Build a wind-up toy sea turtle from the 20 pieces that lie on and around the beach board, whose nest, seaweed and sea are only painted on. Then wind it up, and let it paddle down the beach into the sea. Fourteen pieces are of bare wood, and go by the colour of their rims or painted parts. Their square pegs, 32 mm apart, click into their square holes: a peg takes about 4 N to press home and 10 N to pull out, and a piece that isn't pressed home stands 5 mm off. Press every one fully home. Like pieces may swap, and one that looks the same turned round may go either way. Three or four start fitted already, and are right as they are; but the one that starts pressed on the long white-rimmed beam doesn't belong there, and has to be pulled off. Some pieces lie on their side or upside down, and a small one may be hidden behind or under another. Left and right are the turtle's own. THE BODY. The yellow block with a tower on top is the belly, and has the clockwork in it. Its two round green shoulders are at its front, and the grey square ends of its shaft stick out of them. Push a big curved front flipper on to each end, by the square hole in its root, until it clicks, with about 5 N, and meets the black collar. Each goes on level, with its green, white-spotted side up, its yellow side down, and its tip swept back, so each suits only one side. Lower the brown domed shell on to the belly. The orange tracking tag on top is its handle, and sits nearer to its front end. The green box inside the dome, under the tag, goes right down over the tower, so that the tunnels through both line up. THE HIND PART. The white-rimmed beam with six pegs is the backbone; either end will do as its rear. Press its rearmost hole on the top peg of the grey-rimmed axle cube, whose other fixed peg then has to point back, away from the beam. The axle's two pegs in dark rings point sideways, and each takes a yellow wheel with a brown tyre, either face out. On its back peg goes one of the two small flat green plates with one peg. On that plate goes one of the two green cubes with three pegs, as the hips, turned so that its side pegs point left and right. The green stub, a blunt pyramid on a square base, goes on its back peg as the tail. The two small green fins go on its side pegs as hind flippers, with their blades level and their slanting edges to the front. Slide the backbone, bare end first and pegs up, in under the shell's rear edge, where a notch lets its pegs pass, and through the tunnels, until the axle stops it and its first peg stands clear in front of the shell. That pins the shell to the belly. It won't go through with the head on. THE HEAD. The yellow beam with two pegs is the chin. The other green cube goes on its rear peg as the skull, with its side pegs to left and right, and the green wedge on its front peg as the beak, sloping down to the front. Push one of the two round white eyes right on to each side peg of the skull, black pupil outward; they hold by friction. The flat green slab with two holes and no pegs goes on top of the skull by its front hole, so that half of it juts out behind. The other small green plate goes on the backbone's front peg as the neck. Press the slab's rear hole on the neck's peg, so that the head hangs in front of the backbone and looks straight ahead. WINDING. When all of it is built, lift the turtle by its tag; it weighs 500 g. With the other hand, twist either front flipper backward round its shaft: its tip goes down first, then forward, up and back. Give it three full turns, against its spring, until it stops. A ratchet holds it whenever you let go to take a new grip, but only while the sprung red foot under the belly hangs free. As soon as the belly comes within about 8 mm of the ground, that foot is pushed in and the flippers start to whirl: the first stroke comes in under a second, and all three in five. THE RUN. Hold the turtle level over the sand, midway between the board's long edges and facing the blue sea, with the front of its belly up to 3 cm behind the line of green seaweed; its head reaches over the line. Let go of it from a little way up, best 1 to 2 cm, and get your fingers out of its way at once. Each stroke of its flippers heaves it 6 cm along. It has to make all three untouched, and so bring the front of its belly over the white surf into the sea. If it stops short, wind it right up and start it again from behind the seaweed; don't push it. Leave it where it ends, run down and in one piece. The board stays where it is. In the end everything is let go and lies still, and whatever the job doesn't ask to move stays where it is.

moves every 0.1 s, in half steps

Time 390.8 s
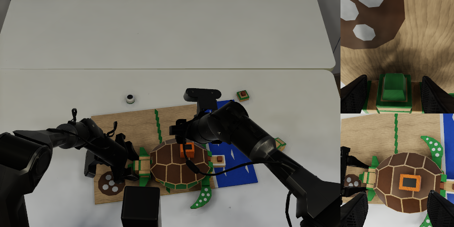C555 R514713386472587541596525513059 L479764388552585501497501600054

L498500504
L498500504
L498500504
R502508530502498500500 L494488504
R503514558504496498500 L490476507502500500500
R501512552 L490480505
